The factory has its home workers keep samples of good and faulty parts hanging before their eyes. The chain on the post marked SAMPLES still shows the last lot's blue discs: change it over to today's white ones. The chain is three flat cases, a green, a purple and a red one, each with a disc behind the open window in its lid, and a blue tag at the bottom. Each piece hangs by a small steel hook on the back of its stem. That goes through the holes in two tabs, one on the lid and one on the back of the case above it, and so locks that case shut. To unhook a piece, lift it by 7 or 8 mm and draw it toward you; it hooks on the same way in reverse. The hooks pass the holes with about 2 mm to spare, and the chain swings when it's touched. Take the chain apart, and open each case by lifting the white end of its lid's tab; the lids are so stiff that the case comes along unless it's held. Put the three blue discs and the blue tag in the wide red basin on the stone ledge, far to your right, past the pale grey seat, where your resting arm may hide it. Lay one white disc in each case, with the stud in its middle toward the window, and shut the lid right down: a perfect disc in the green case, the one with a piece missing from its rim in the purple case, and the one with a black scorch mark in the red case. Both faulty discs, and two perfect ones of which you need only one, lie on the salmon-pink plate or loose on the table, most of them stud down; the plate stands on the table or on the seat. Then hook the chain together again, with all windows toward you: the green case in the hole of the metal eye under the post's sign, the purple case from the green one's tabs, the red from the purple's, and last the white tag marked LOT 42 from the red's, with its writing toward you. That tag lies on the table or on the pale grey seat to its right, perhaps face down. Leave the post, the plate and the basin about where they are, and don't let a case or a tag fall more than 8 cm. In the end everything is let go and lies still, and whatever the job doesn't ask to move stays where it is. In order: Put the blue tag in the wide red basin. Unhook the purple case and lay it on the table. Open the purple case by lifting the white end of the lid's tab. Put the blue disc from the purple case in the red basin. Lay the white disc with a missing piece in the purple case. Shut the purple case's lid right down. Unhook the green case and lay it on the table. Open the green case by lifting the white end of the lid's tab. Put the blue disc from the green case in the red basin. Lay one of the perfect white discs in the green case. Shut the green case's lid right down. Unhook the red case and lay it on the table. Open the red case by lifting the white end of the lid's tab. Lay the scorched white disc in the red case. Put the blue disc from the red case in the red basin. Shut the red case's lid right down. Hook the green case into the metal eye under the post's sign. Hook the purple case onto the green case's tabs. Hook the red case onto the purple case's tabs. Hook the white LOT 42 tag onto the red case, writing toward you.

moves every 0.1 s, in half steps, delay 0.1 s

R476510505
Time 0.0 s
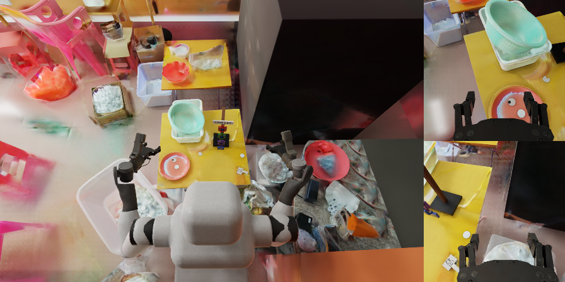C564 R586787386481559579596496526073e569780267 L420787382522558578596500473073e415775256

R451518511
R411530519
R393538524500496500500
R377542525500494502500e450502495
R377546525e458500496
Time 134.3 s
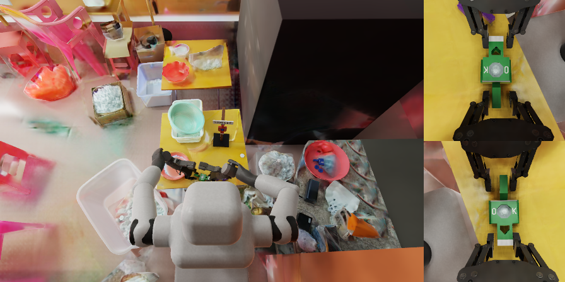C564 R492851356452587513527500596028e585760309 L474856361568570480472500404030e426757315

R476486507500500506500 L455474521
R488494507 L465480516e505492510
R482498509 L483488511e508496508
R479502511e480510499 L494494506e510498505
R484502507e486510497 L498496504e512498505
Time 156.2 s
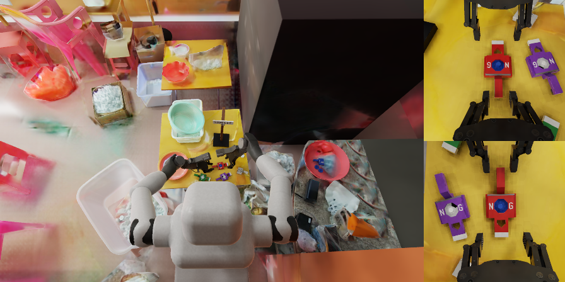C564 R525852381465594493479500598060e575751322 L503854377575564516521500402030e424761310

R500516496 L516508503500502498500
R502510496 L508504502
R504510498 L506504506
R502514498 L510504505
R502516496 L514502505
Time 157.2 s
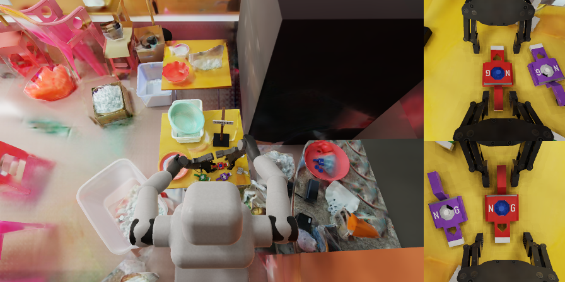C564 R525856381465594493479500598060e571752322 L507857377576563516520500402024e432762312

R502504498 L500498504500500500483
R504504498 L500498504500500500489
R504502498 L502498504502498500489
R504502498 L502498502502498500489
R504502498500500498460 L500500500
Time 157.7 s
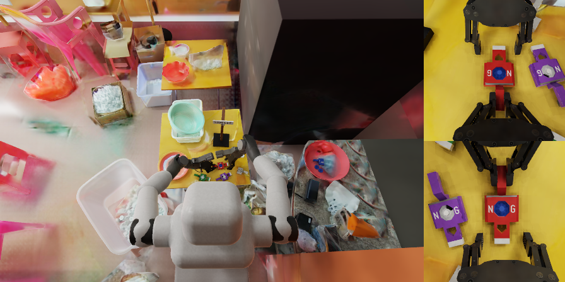C564 R525856381465594493479500598060e570752322 L507856378576563516521500402012e432762312

R504502498500500498460 L500502500
R502502498500500498466
R504504498500500498485
R504502500500500498492
R504502500500500498492
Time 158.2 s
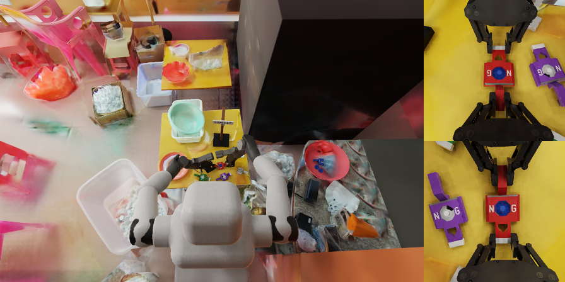C564 R525856381466594493479500598022e571752322 L507857378576563517521500402012e431762312

R504502498500500498492
R504502498
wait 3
R502486500498498504490
R500468500497498510490
R492456500497500514490 L496502502
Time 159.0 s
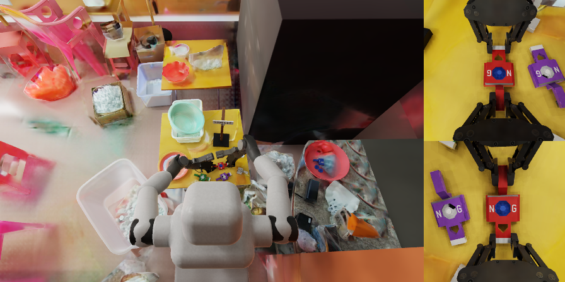C564 R526856380465593492479501598022e572752322 L508856377576563516520500402012e432762312

R476448501499500516490 L488508503
R464450500499498516490 L486508503
R460454498497498516490 L490506503
R456458494497498518490 L494504502
R452462493499498518490 L496504502
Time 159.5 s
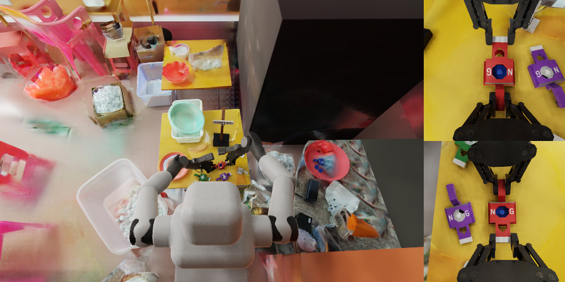C564 R523846380456589490480501598022e578751321 L508856377576563516521500402012e432762312

R445470491499498516490
R443476489497498516490
R439482487497498516490
R435486486497498518490 L504496502
R437496483497498518490 L506496500
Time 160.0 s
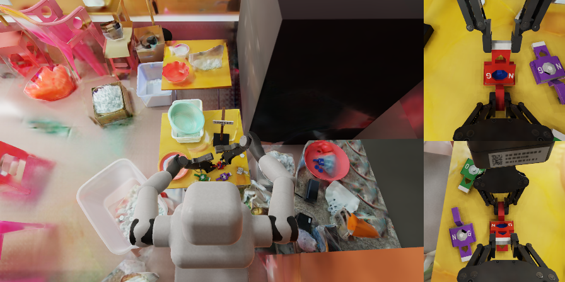C564 R513841378446583488479500598022e578751321 L506857378575564517521500402012e432762312

R449504487497500514490 L506496500
R463506488497500510490 L508496500
R477506491 L508496500
R482508493 L508496500
R484510493498500504490 L508496500
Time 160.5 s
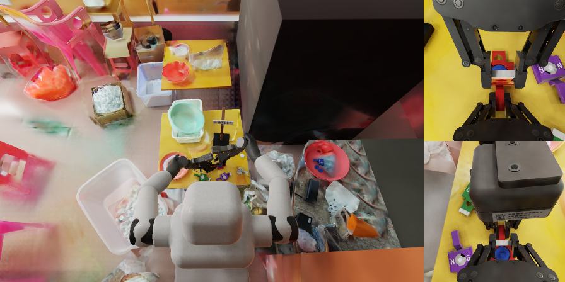C564 R505841376439578487478500598022e574753321 L506857378575564517522500402012e432762312

R484510493498500506490 L508496500
R486512495 L508496500
R488512495498502504490 L506496500
R488512495 L506496498
R492510494 L506496498
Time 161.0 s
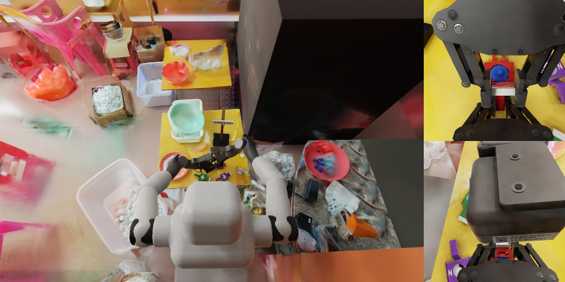C564 R501842376436575486478500598022e570754321 L506857378575564517522500402012e432762312

R496508496 L506496500
R500506498e494496504 L506496500
R502506498 L506496500
R504504498 L506496500
R502504500 L506496500
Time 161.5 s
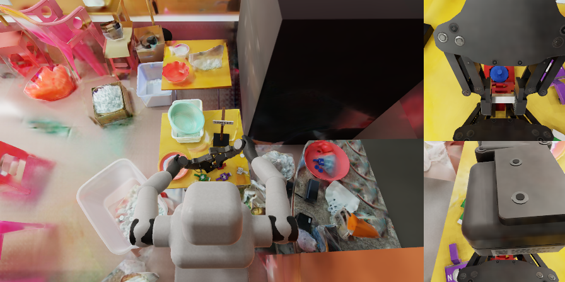C564 R500843375435575486479500598022e570754321 L507857378575564517521500402012e432762312

R502502500 L504496500
L504496500
L504496500
L502496502
L502496500
R502502500500500502518 L502496500500502498519
R502502500500500502518 L502496502500502498519
R502502502498500500513 L500500504500498500515
L492502506
